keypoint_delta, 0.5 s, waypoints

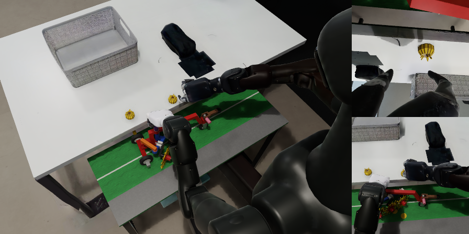R 40 808 639, -42 67 61, -81 3 -59, 55, tips 1 78 170, -1 146 184, -14 93 121, -32 100 124, -51 106 119. L -43 885 528, -1 100 -1, -40 1 91, 16, tips -3 103 162, -4 145 167, 12 111 112, 28 109 113, 48 110 110. Camera 882, 0 84 55, 100 0 0

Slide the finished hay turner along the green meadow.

R473528529514509497500505495t500500500i500499500 L446495466506500487496501518t500500500i500499500m500500500r500500500l500500500
